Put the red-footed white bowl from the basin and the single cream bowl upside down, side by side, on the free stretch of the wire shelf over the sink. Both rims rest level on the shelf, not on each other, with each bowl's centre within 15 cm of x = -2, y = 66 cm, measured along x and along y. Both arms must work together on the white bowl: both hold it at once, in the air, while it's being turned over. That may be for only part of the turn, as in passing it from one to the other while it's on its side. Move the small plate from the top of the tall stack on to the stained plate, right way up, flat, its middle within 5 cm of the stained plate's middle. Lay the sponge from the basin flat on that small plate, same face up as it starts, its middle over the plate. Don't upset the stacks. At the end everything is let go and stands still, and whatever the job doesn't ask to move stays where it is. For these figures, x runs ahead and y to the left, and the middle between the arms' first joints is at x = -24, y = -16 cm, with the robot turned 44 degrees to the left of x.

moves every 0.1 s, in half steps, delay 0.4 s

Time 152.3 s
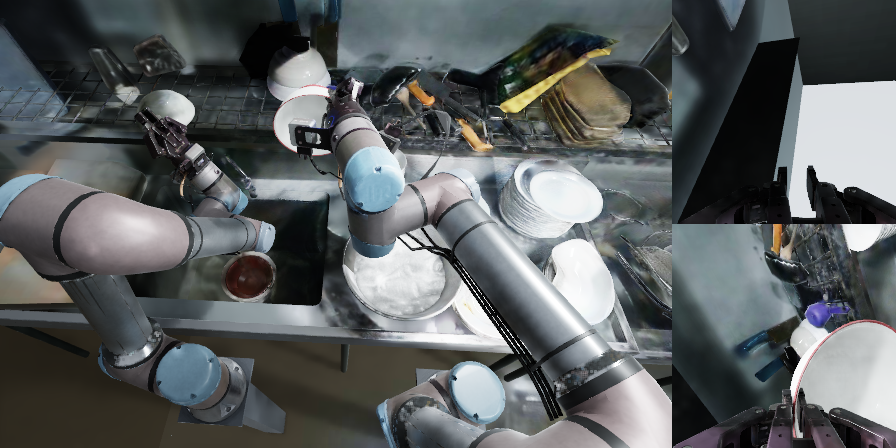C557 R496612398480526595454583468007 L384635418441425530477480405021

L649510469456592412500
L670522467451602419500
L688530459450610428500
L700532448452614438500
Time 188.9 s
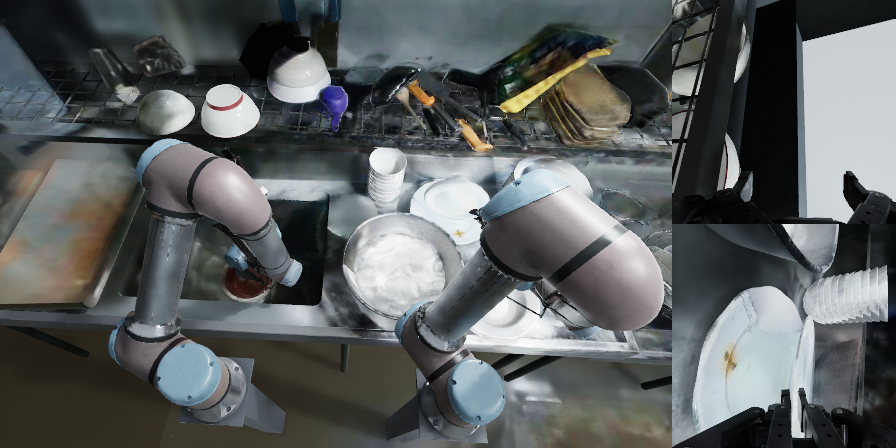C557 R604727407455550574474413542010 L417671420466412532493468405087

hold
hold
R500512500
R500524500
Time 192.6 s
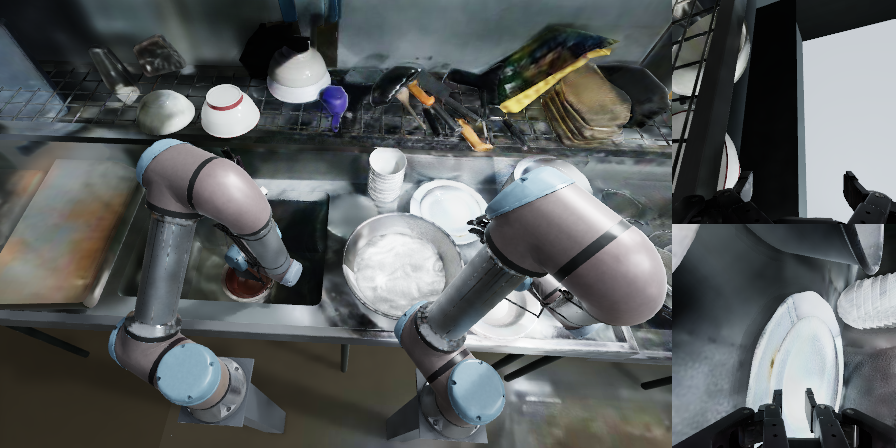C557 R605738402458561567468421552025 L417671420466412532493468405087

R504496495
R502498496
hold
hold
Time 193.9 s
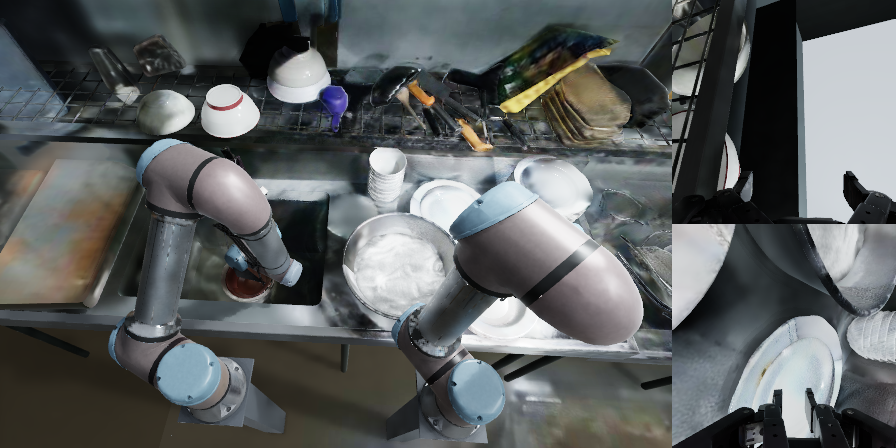C557 R598729398462573557438434543025 L417671420466412532493468405087

R477464484500480476500
R490482492501490487500
R496490498501496494500
R497494499
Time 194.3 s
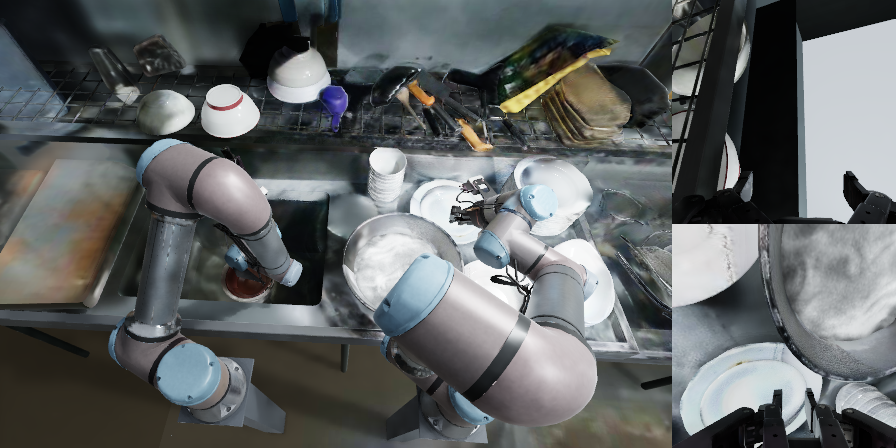C557 R584714392479587545404472509025 L417671420466412532493468405087

hold
hold
R472514478495492496500
R414552418483474485500
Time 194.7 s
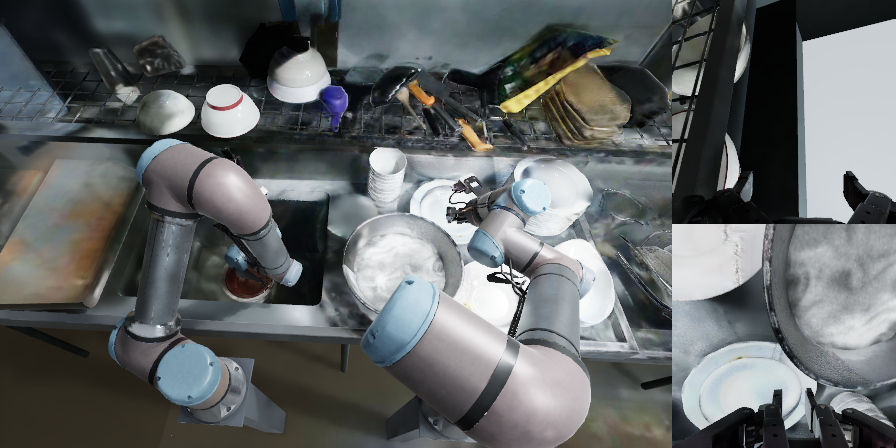C557 R582711390483588543402479503025 L417671420466412532493468405087

R350604334469450473500
R363596344472454473500
R344626287463438465500
R389596333472452473500
R394608306468444468500
R418596326473450472500
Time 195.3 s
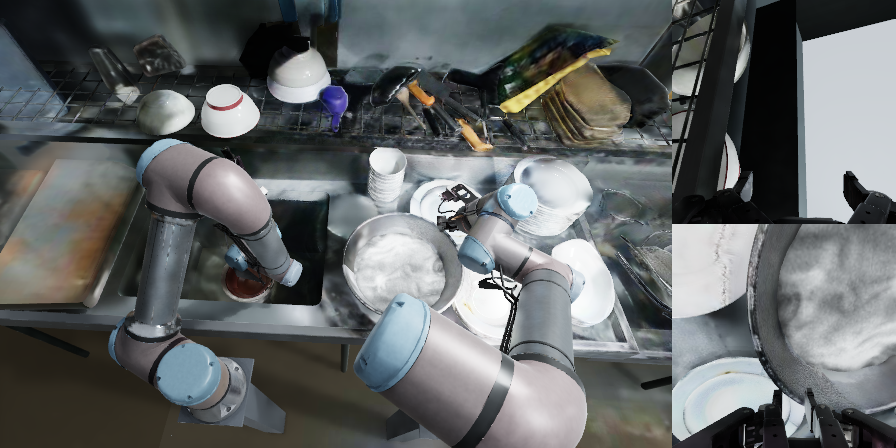C557 R573716382484592537401484495025 L417671420466412532493468405087

R444572366480462478500
R466548412487474485500
R483526451493486493500
R492512474497492495500
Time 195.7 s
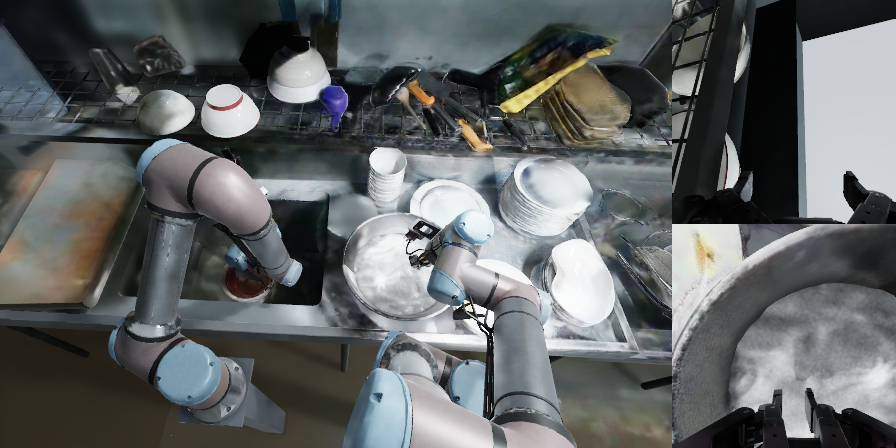C557 R557729360489597521404495474025 L417671420466412532493468405087

R496506488
R498502494
hold
hold
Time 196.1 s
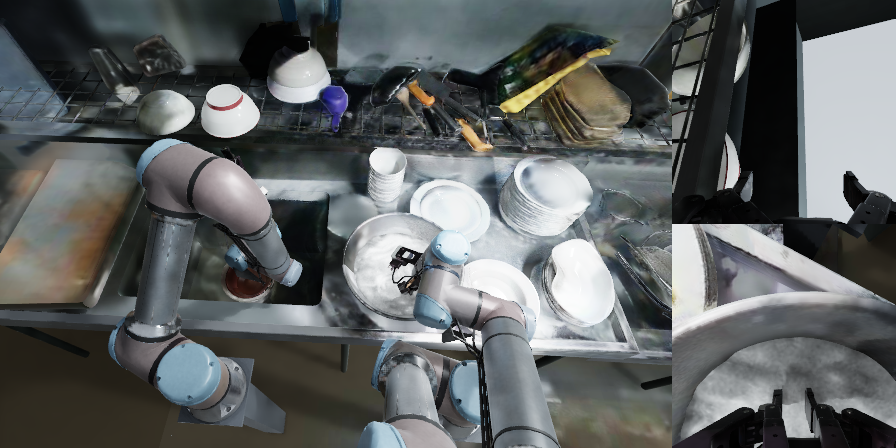C557 R552736347494599513408500462025 L417671420466412532493468405087

hold
hold
R500510500500500500540
R500518500500500500540
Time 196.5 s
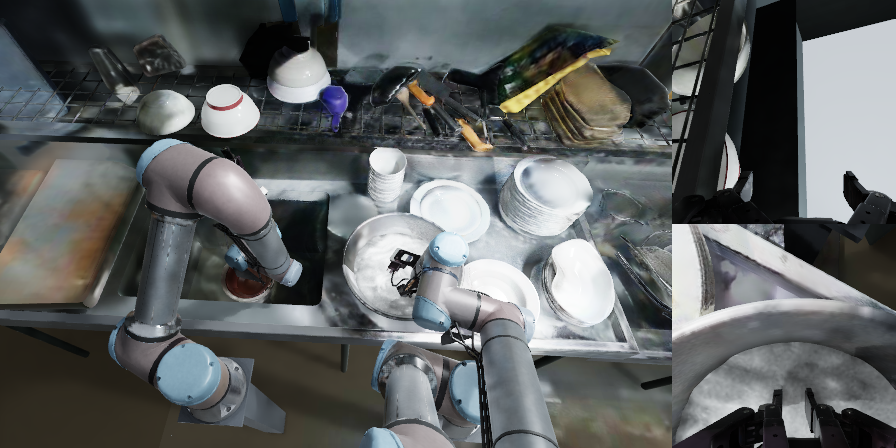C557 R551737346495599513408500461025 L417671420466412532493468405087

R500526500500500500540
R500530500498500501540
R500534500498500501540
R500534500500500500539
R500536500501500502524
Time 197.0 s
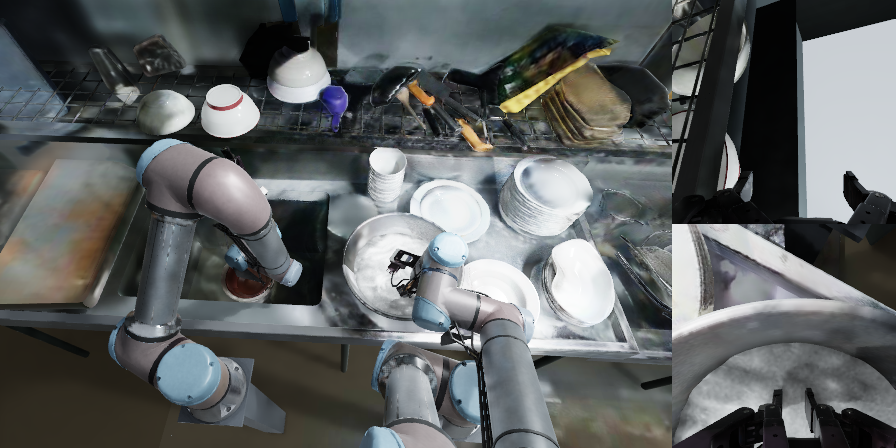C557 R551738346495599513408501461029 L417671420466412532493468405087

R500536500501502502524
R500536500501502502518
R500536500500502500506
R500534500
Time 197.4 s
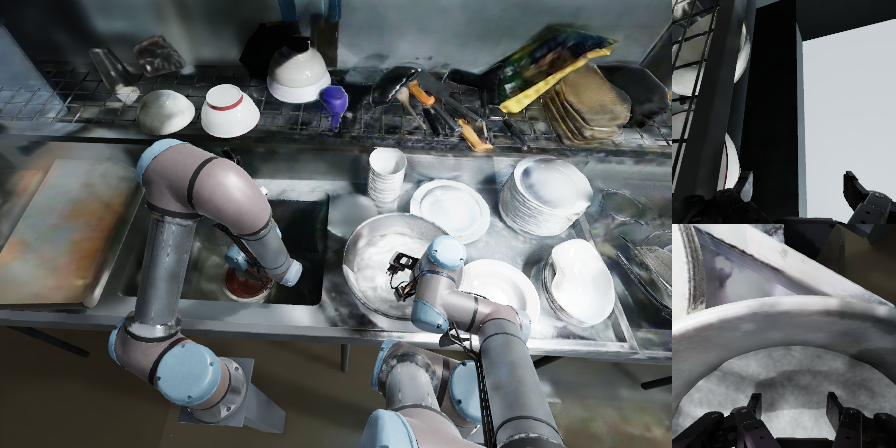C557 R551741346495599513408500460067 L417671420466412532493468405087

R500534500
R500526500
R500518500
R500510500500500500460
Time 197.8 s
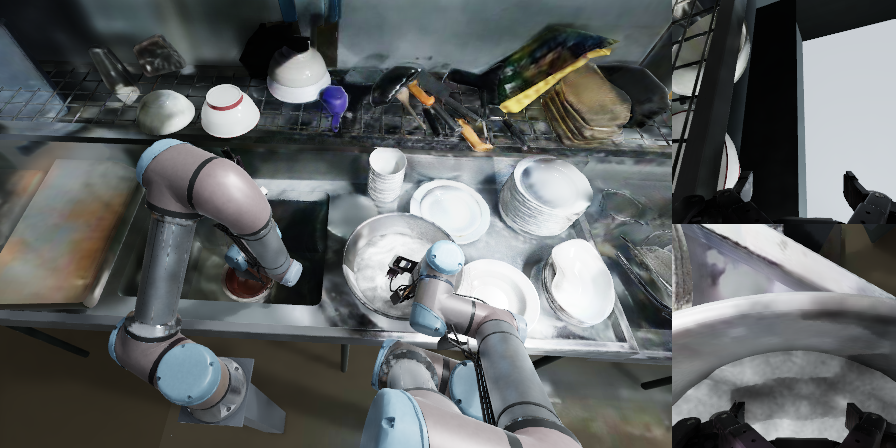C557 R551746346495599513408500461088 L417671420466412532493468405087

R500504500500500500460
R500502500500500500460
hold
R500500500500500500460
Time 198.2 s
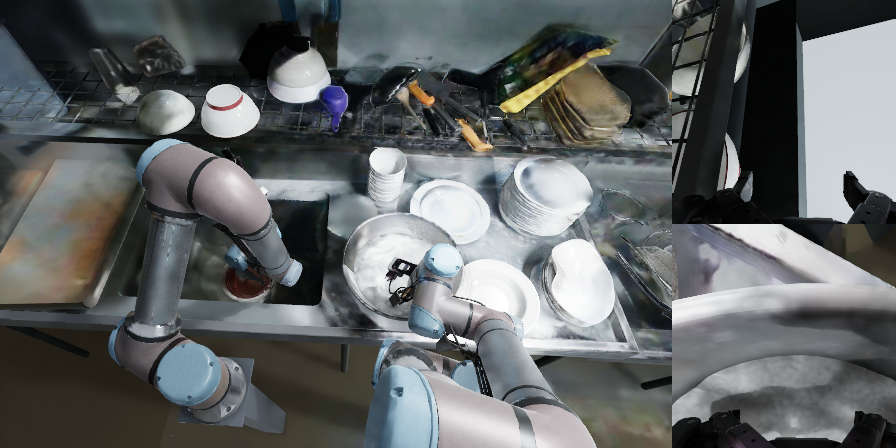C557 R551749346495599513408500461088 L417671420466412532493468405087

R500500500500500500460
R500500500500500500460
R500500500500500500460
R500500500500500500460
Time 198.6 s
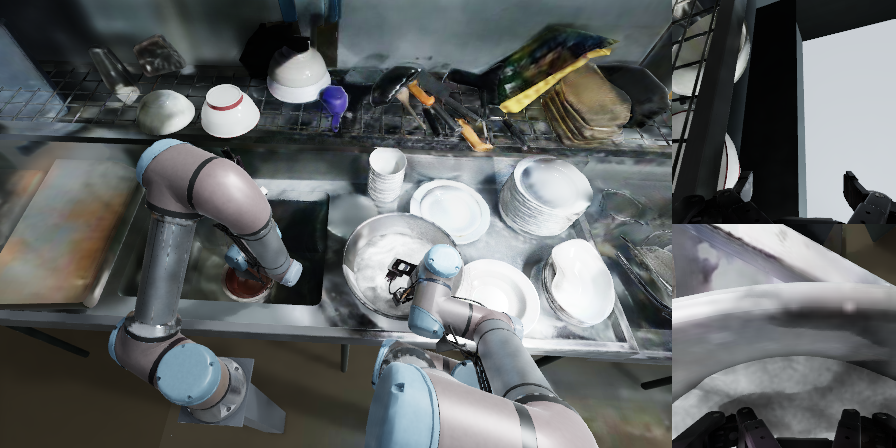C557 R551749346495599513408500461057 L417671420466412532493468405087

hold
R500488500
R500476500
R500476500
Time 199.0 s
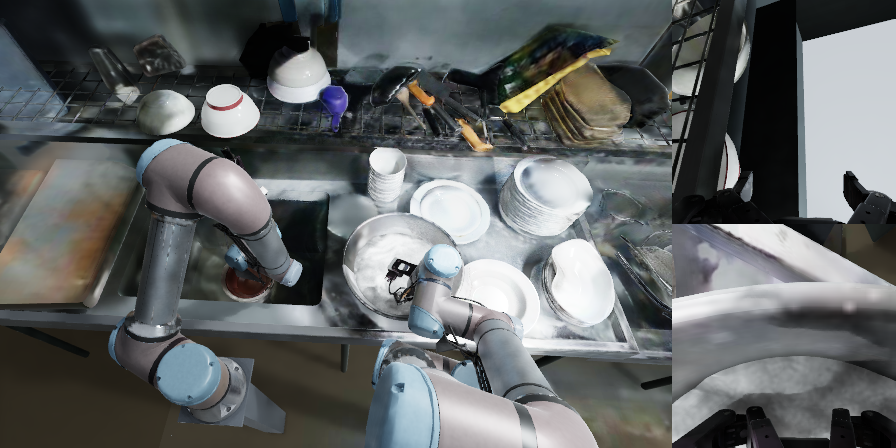C557 R551749346495599513408500461050 L417671420466412532493468405087

R501468502
R501462502
R501468502
R502464503
R501460504
R501468504
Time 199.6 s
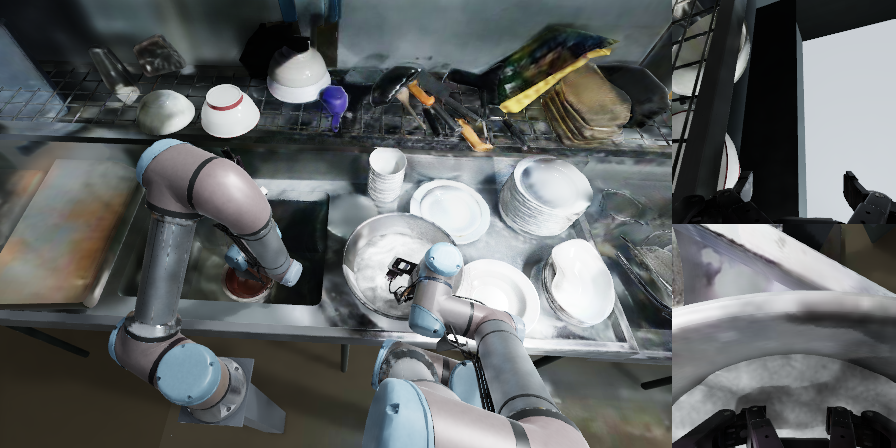C557 R551747345495599513408500461050 L417671420466412532493468405087

R501464502
R501460502
R501468502
R501464502
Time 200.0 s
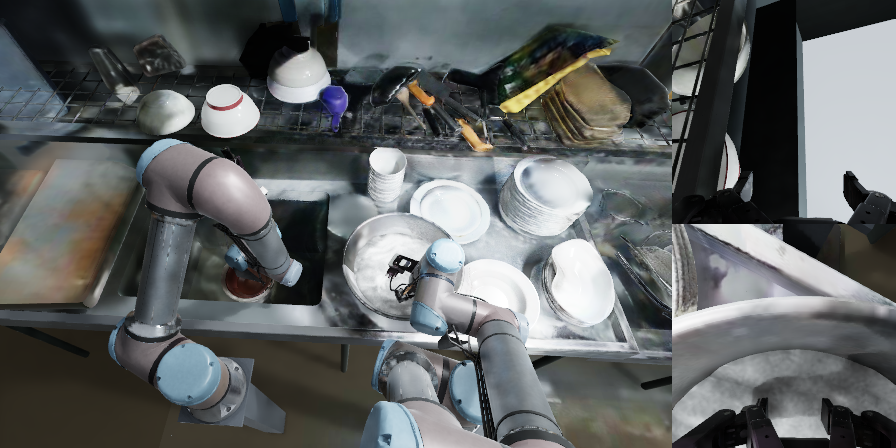C557 R551743345495599513408500461050 L417671420466412532493468405087

R501462502
R501470502
R501478502
R501486502
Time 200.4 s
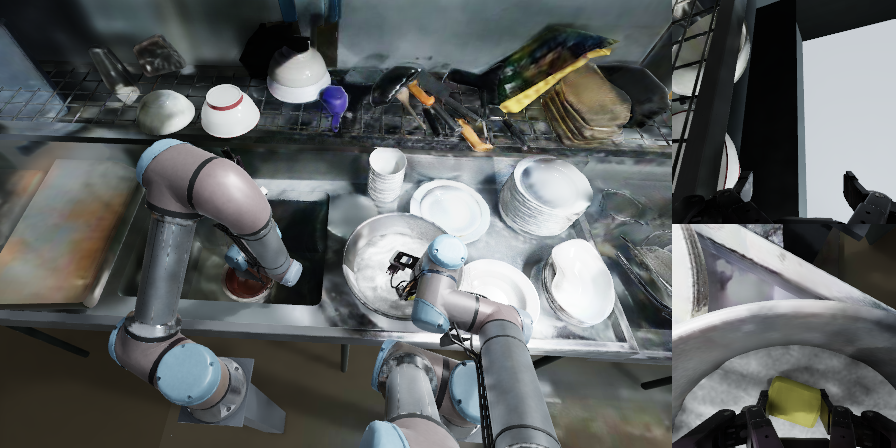C557 R551739345495599513408500461050 L417671420466412532493468405087

R501492502
R502496503
R502496503
R502498503
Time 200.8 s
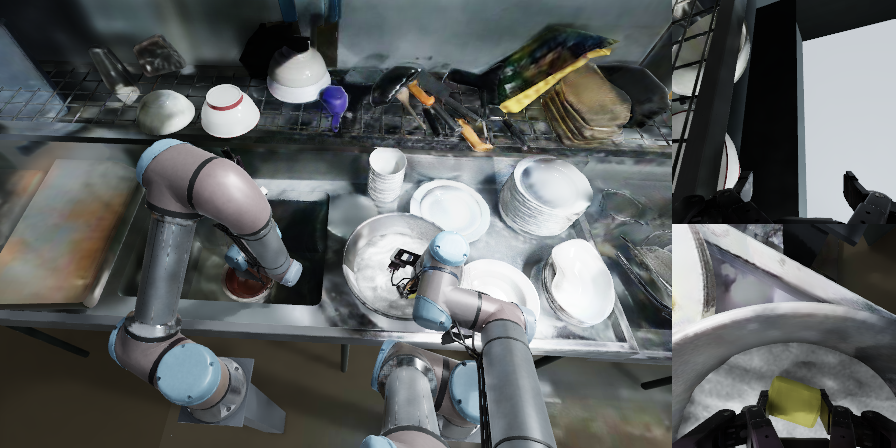C557 R551735345495599513408500461050 L417671420466412532493468405087

R502498503
hold
hold
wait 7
R524468552510508500490
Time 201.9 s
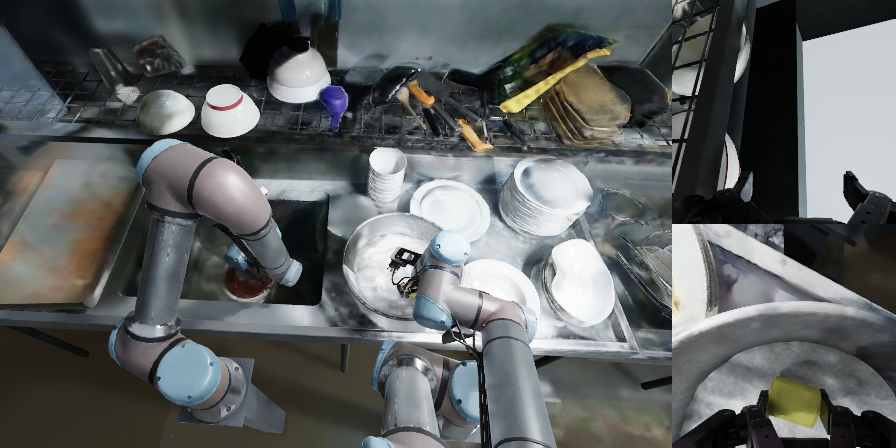C557 R552735346495599513408500461050 L417671420466412532493468405087

R589398667530530498490
R587400664530528498490
R650344747548544496490
R623376695538536498490
R633376692539536497490
R597414632528524498490
R565444586519516499490
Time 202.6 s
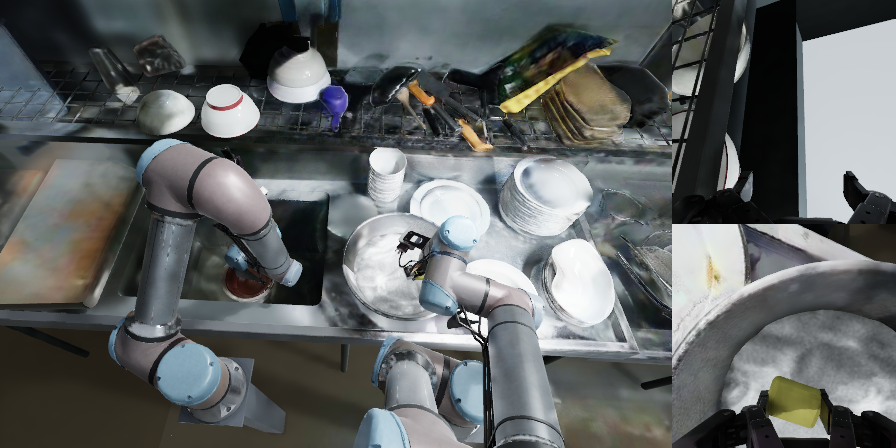C557 R558726359497598522405504469050 L417671420466412532493468405087

R538468547510508500490
R519484523504504499490
R508492511
R503496505
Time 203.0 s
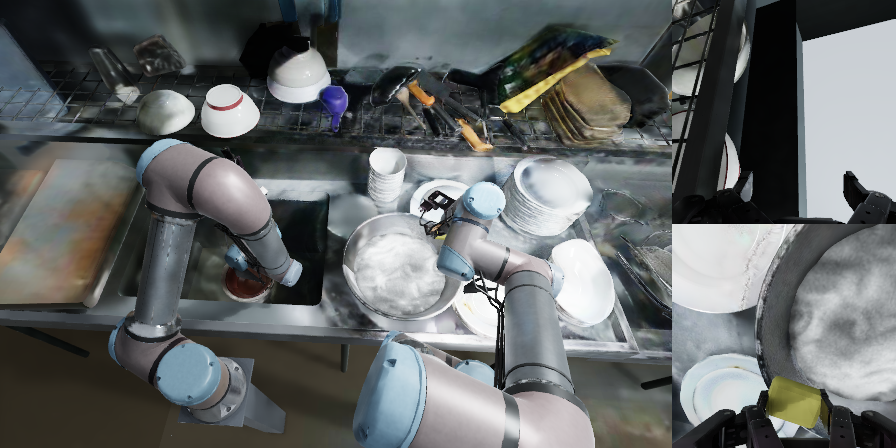C557 R573712381502593537402509484050 L417671420466412532493468405087

hold
hold
R504504509500502500490
R517516532499506503490
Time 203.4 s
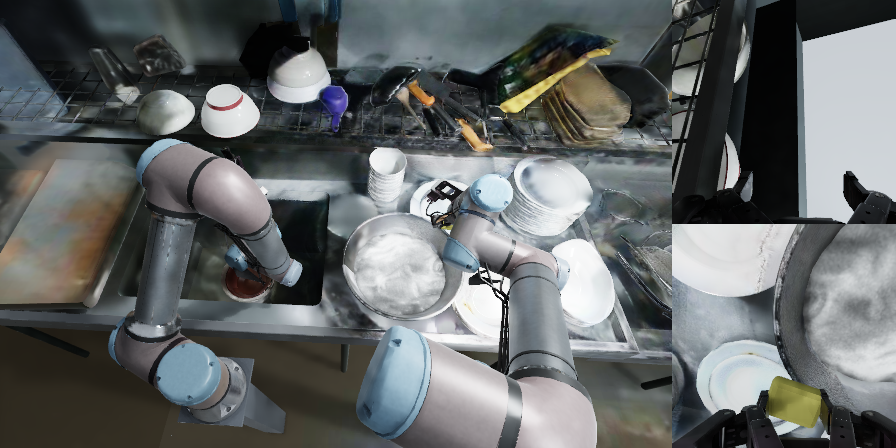C557 R577709386503592539401509486050 L417671420466412532493468405087

R534534566497512507490
R552558600497518509490
R567584629495524511490
R578610643495528513490
R578628643495528513490
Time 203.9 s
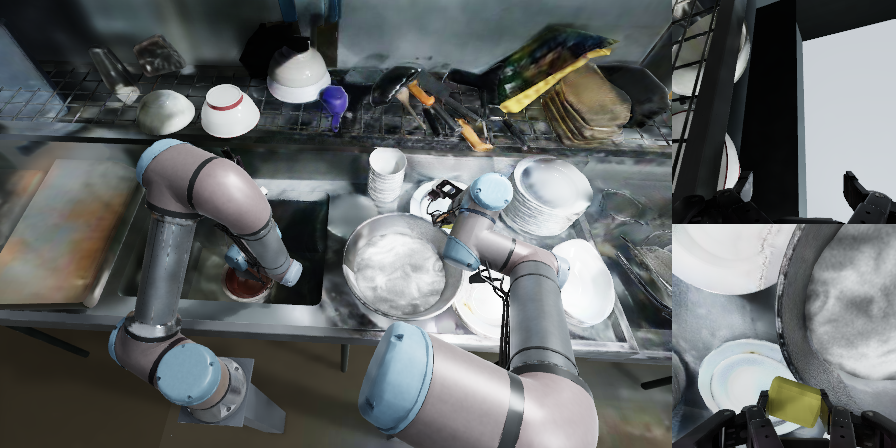C557 R578710387504592539401509487050 L417671420466412532493468405087

R569630627494526512490
R554610599495520511490
R536578565497514507490
R521548537498508504490
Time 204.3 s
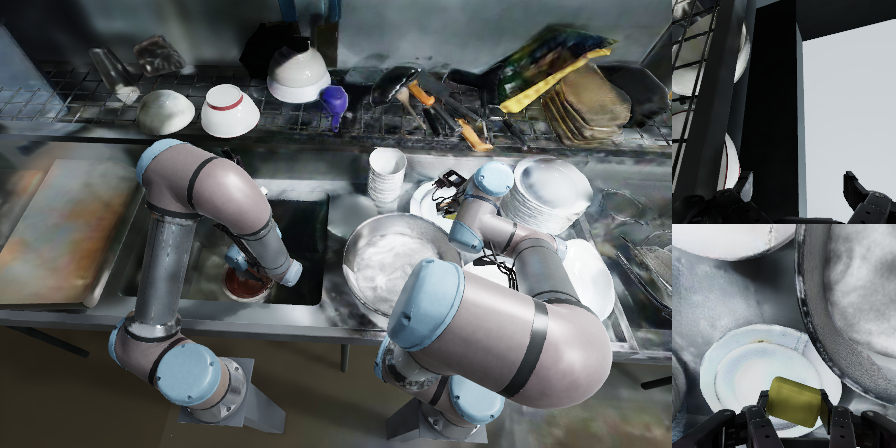C557 R585718401503593538400505496050 L417671420466412532493468405087

R511526519
R504512509
R502506503
hold
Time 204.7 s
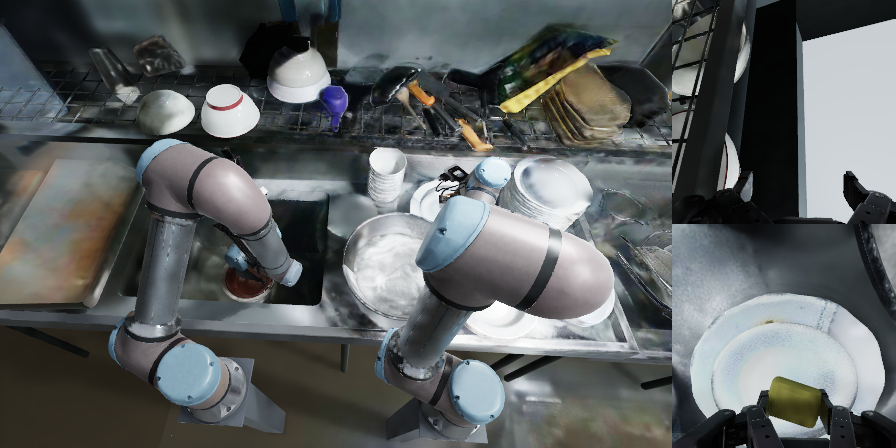C557 R592731414502593535400500505050 L417671420466412532493468405087

hold
hold
R501512504
R500522510
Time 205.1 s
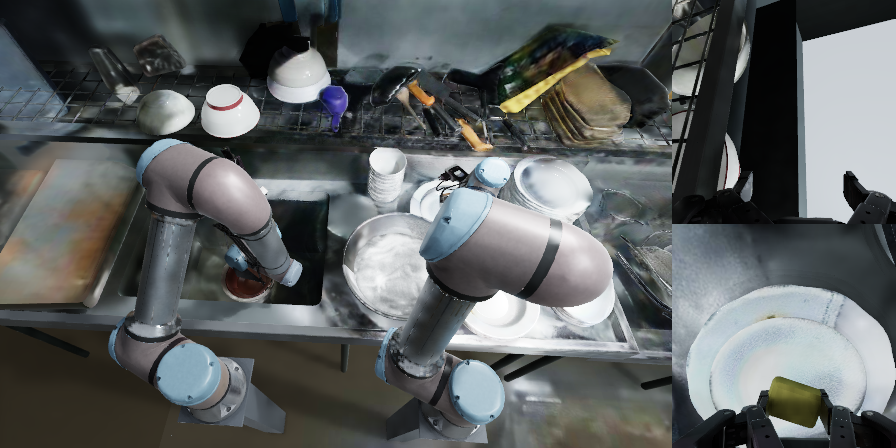C557 R593734416502594535400500506050 L417671420466412532493468405087

R500530514
R500536517
R500536517
R500536514
R501532512
R500530507
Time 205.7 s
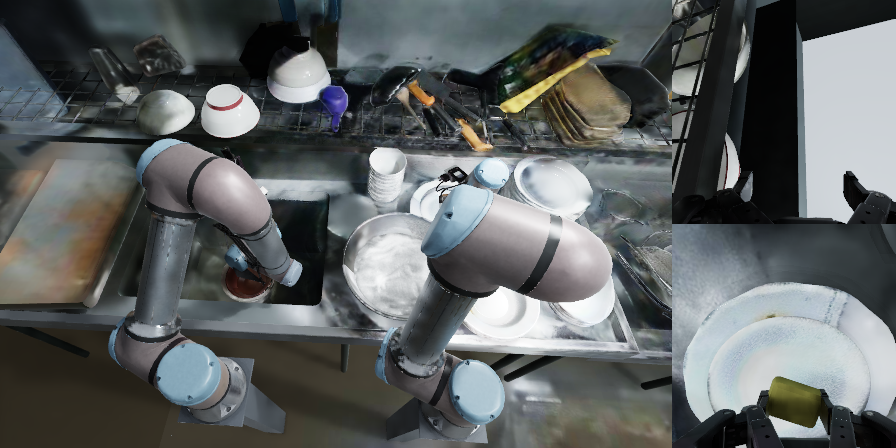C557 R593736417502594535400500507050 L417671420466412532493468405087

R499520506
R499514503
R498508501500500500521
R497504499500500500521
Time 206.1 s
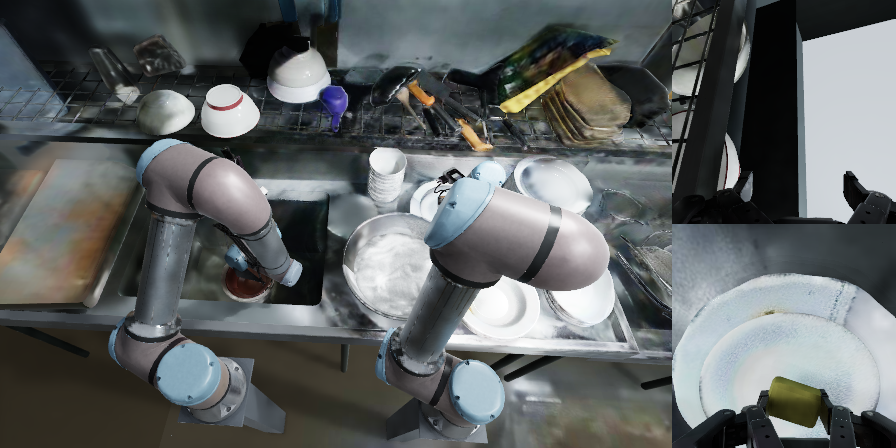C557 R593740419502594535400500507050 L417671420466412532493468405087

R497502499500500500521
R497502499500500500521
R497490495500500500520
R498480490500500500505
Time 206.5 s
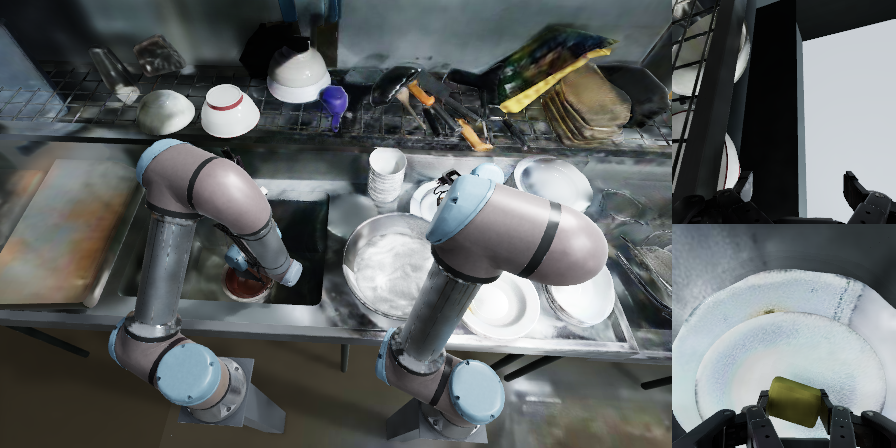C557 R593742419502594535400500507050 L417671420466412532493468405087

R496478488
R497470485
R497466482
R499470484
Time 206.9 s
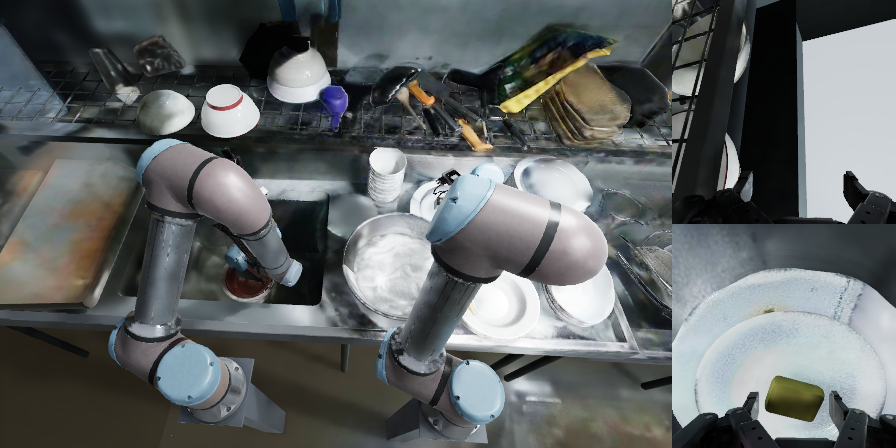C557 R593742419502594535400500507071 L417671420466412532493468405087

R497466482500500500507
R497466478500500500507
R498468480500500500507
R496468476500500500511
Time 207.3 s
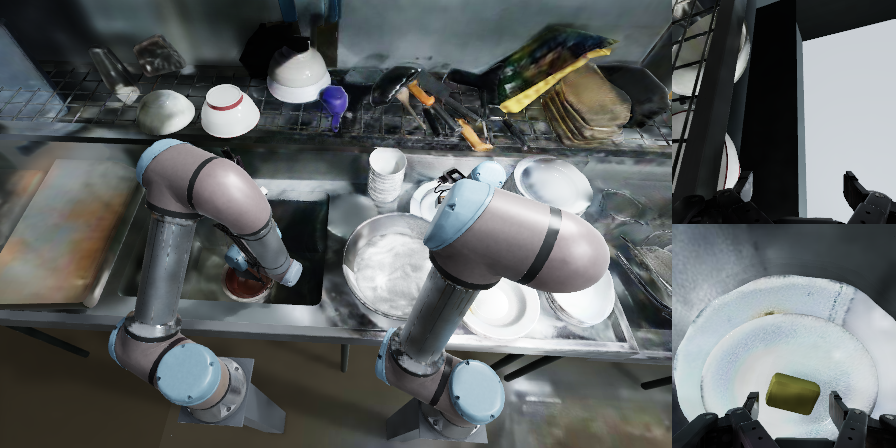C557 R593738418502594535400500507071 L417671420466412532493468405087

R496466473498500501508
R497470475
R496468473498500501510
R498466472500500500508
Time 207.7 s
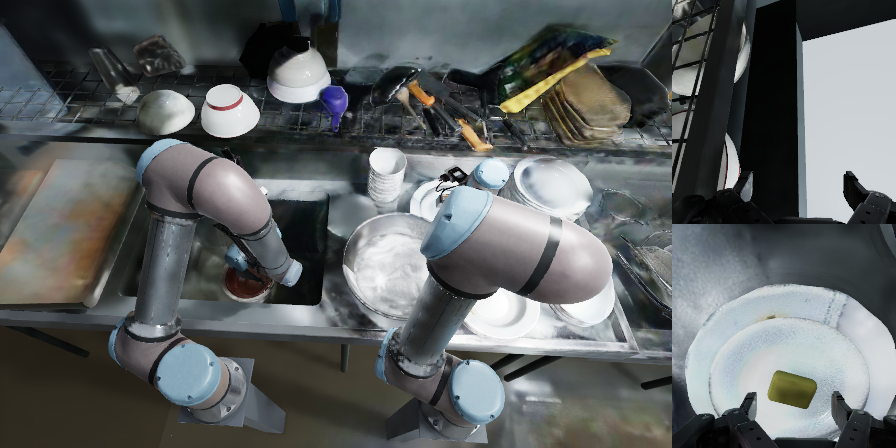C557 R593734416503593535400500507076 L417671420466412532493468405087

R497470475500500500506
R496478481500500500506
R496488488
R497494492
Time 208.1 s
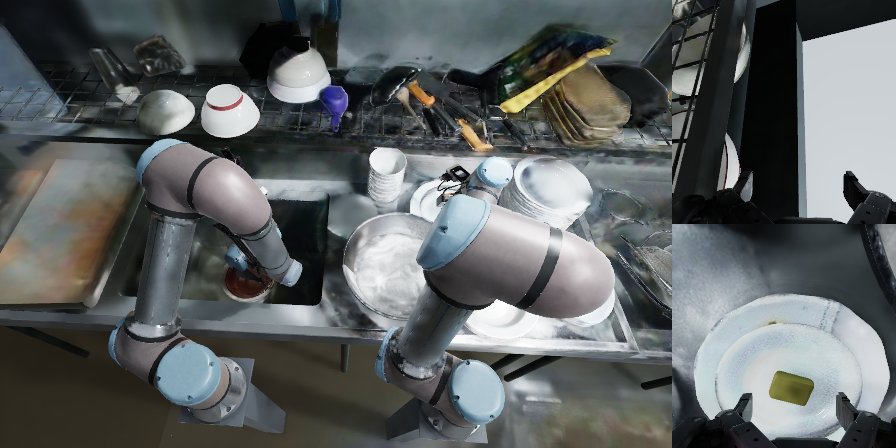C557 R593730413503594535400500507082 L417671420466412532493468405087

R498498494
R498500497
hold
hold
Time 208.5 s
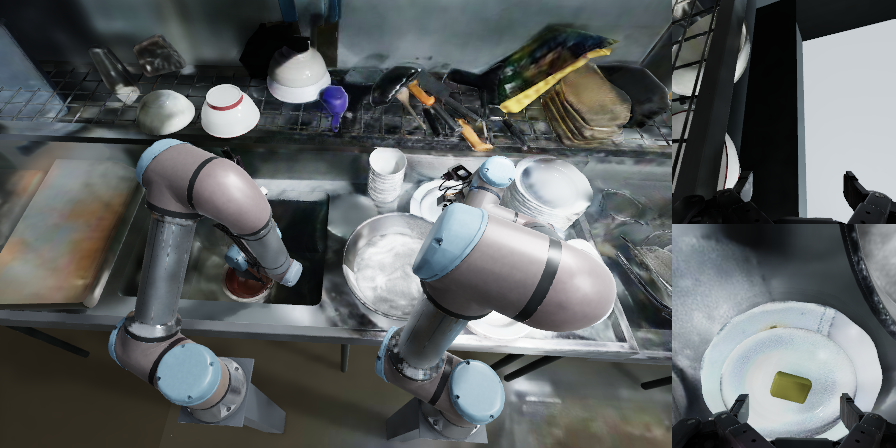C557 R593727411503594535400500507088 L417671420466412532493468405087

hold
hold
hold
hold
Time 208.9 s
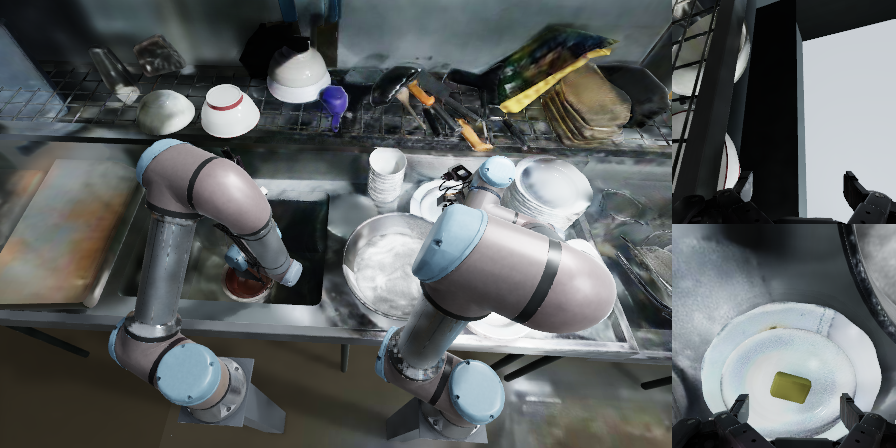C557 R593727411503594535400500507088 L417671420466412532493468405087

hold
hold
hold
hold
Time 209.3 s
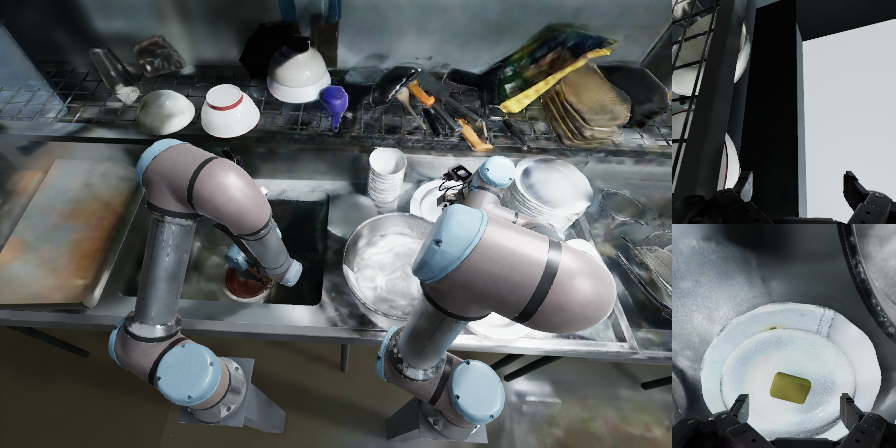C557 R592727411503594535400500507088 L417671420466412532493468405087

hold
hold
hold
hold
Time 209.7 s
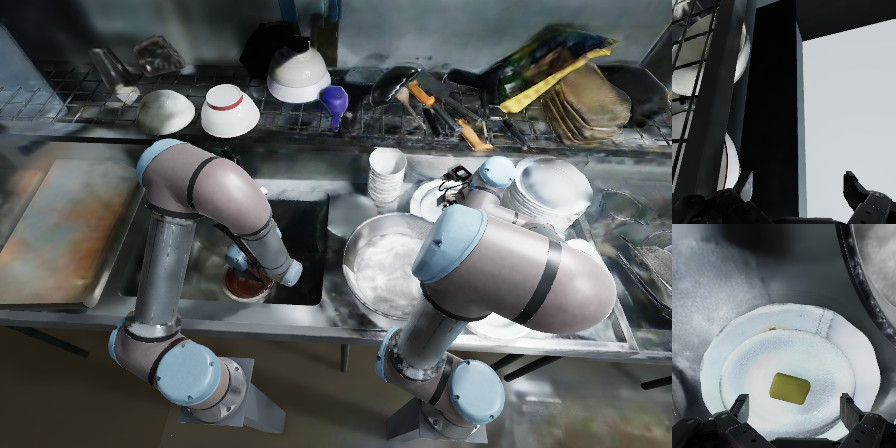C557 R592727410502594535400500507088 L417671420466412532493468405087

done
